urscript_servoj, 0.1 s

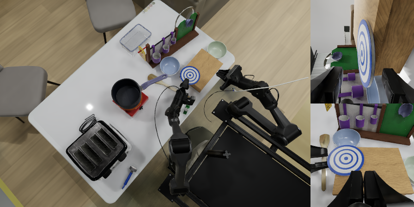R joints -17 29 -36 18 40 -20, 207 -302 245, 84 -7 -54, -3 -100 8, 0. L joints -46 131 -79 47 -43 55, 328 -193 109, 26 -95 -18, -5 17 -98, 49. Camera 216 227 1154, 16 -19 -97, -77 -64 0
servoj([-0.2951, 0.5131, -0.6304, 0.3147, 0.7034, -0.3455]) # right
rq_move(255) # right
servoj([-0.7976, 2.2906, -1.3746, 0.8221, -0.7425, 0.9578]) # left
rq_move(110) # left

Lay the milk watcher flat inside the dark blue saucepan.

servoj([-0.8137, 2.3203, -1.4266, 0.8366, -0.7048, 0.9410]) # left
rq_move(109) # left
